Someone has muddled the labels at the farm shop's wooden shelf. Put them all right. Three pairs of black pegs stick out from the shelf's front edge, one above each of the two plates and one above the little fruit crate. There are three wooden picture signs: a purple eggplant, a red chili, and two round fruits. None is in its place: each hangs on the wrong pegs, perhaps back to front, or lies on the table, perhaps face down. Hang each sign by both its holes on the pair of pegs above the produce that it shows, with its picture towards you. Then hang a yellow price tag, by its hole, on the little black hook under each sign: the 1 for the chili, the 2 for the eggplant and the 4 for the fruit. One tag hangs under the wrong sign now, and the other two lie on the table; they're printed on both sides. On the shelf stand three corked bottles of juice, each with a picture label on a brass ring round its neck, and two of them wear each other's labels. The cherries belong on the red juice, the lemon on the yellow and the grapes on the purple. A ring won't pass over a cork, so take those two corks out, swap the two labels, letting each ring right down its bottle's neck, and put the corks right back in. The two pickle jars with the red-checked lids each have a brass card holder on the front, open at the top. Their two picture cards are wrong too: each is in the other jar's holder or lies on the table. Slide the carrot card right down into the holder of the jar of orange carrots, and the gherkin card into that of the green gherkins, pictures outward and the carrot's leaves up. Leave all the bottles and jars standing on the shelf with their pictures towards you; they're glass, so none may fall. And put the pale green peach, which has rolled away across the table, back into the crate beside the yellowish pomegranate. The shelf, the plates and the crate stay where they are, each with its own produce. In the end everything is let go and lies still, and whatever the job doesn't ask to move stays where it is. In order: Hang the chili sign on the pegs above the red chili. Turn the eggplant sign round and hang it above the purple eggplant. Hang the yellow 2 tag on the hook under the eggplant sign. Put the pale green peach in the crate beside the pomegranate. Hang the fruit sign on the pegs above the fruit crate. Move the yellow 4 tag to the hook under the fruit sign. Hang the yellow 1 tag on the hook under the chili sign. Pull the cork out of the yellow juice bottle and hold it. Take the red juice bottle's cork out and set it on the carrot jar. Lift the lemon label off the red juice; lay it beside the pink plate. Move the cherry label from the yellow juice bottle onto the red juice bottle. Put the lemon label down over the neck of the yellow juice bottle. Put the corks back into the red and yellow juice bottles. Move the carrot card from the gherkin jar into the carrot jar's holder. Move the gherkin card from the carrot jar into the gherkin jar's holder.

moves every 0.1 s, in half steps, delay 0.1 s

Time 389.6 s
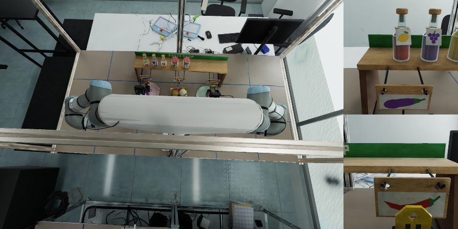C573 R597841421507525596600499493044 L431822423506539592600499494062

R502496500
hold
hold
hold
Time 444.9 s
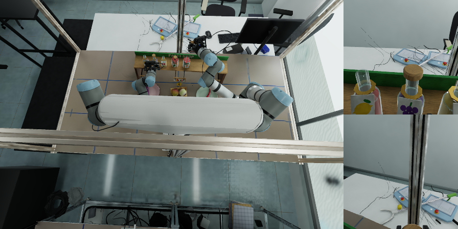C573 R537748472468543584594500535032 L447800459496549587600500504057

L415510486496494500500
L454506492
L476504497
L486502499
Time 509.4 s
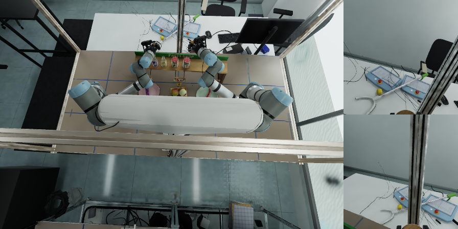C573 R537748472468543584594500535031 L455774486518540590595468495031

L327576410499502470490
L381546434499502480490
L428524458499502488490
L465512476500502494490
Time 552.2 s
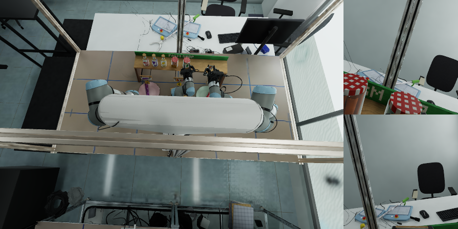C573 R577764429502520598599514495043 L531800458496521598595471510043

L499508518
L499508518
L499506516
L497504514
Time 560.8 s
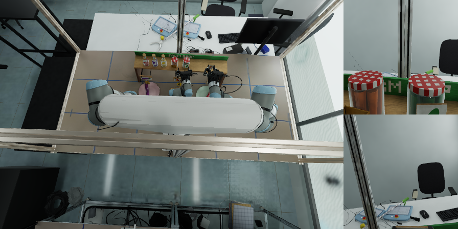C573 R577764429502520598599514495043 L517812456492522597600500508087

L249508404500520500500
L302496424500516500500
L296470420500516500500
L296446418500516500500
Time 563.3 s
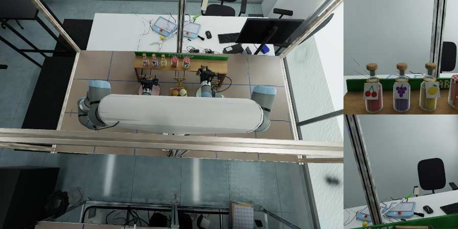C573 R560780438505521598598518491043 L451794429510521597599500490087

R328602579500512510490
R316592579500512510490
R296588584503512512490
R284578585503512512490
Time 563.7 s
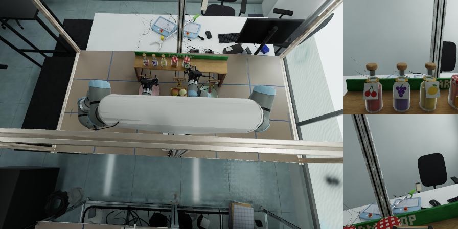C573 R538792448509521597596523486043 L451794429510521597599500490087

R290562579503512512490
R307544568502510510490
R338530554502510508490
R380518538502508506490
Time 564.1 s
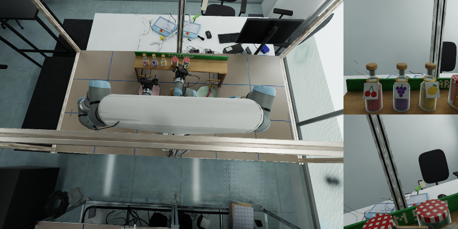C573 R514800457513520597594527482043 L451794429510521597599500490087

R421510524500504504490
R455504514
R476502507
R488500503
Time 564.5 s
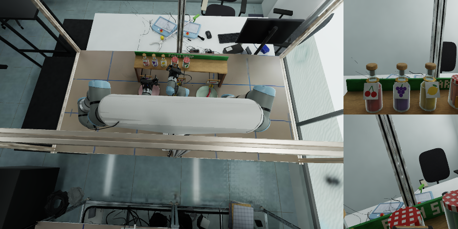C573 R505801460514520597594529480043 L451794429510521597599500490087

R494500502
hold
hold
hold
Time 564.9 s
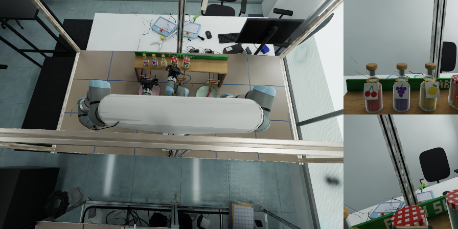C573 R504801460514520597594529480043 L451794429510521597599500490087

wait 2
R504500504
R504502508
R505504512500502500490
R505508516
R505508516
R503506514
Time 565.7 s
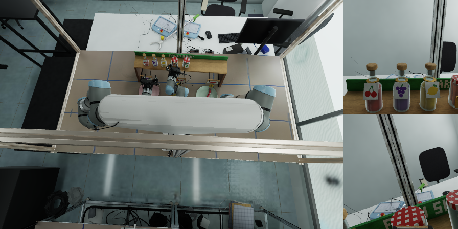C573 R504801462514520597594529480043 L451794429510521597599500490087

R503504512
R502504510
R502502510
R502502510
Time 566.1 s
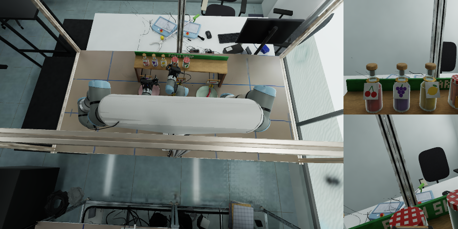C573 R505802463515520597593529480043 L451794429510521597599500490087

R502502508
R502502506
R502502506
R502502504
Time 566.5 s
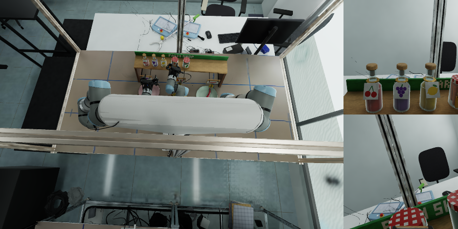C573 R505802464515520597593529480043 L451794429510521597599500490087

R502504504
R502504502
R502504502
R502504502
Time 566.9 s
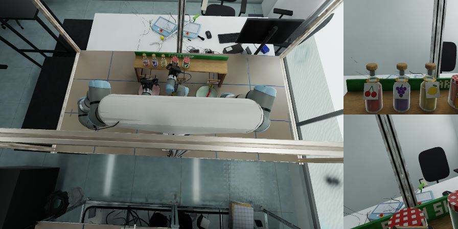C573 R505802464515520597593529480043 L451794429510521597599500490087

R502504502
R502504500
R502504500
R504504500
R504504500
R504506500
R504504500
R502504502
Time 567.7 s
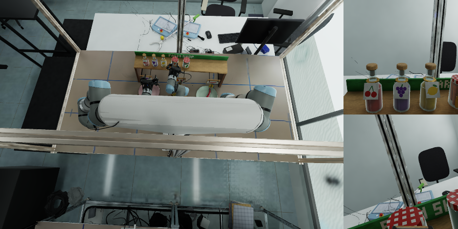C573 R506803465515520597593529480043 L451794429510521597599500490087

R500502502498502494490
R498502502498500490490
R498502500497500488490
R494498500497500486490
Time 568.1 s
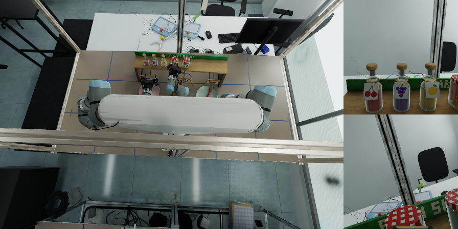C573 R506804465516521597594527479043 L451794429510521597599500490087

R494498500497500486490
R492498500495500484490
R492500500495500484490
R492500500495500484490
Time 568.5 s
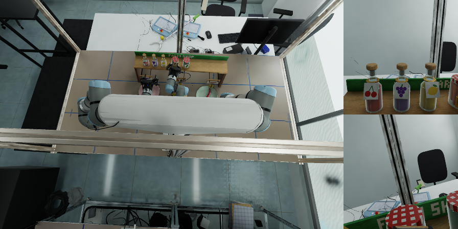C573 R506804465517521596596520479043 L451794429510521597599500490087

R492502498497500486490
R492502498497500486490
R492502498497500486490
R492502498497500486490
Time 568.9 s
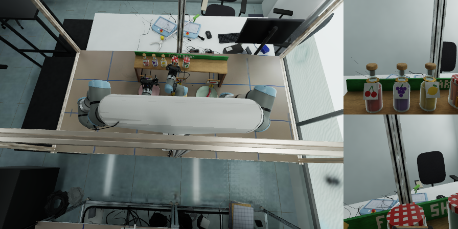C573 R505805465518521596597514478043 L451794429510521597599500490087

R492502496498500490490
R492502496498500492490
R494500496
R494500496
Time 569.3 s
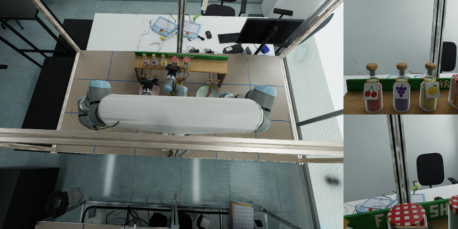C573 R505805465519521596597510478043 L451794429510521597599500490087

R494500496
R494500496
R494500498
R496498498
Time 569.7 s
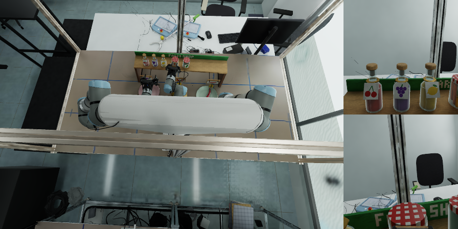C573 R505805465520522596597509478043 L451794429510521597599500490087

R496498498
hold
hold
hold
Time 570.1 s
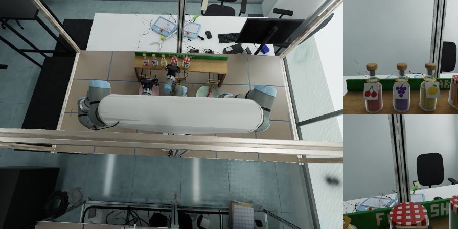C573 R504805465519522596597509478043 L451794429510521597599500490087

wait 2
R500502502
R500504502500500496490
R500506500500502494490
R498508500500502492490
R498510500498502490490
R498512500498502490490
R498512500498502490490
R498512500498502490490
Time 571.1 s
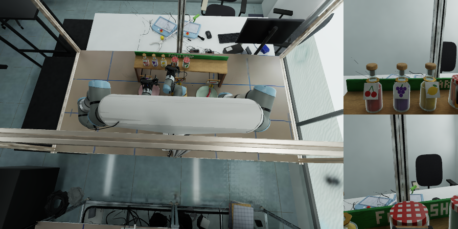C573 R504806465521522595597505477043 L451794429510521597599500490087

R498510500498502490490
R498510500500502492490
R498510500500502494490
R500510500
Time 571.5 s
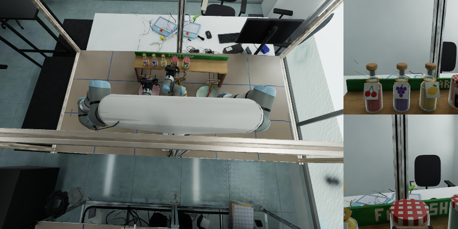C573 R503807465522521595597502477043 L451794429510521597599500490087

R500508500
R500508500
R500508500
R500508500
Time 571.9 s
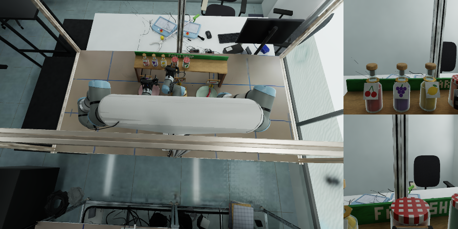C573 R503808465523521595597501476043 L451794429510521597599500490087

R500508500
R500508500500500498490
R500508500
R500508500
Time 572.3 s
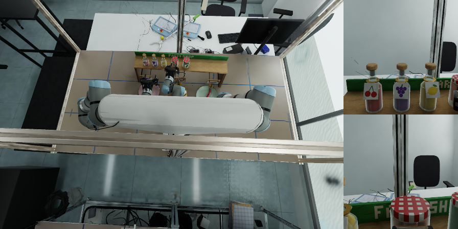C573 R503809465523521595597501476043 L451794429510521597599500490087

R500508500
R500506500500500498520
R500504500500500498520
R500504500500500498540
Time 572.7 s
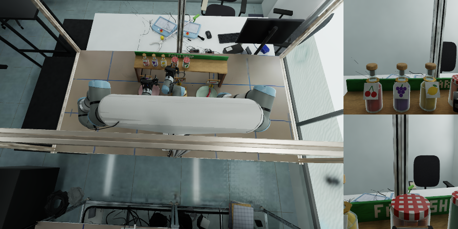C573 R503809465523521595597500476043 L451794429510521597599500490087

R500502500500500498540
R500502500500500498540
R500500500500500498528
R500500500500500500518
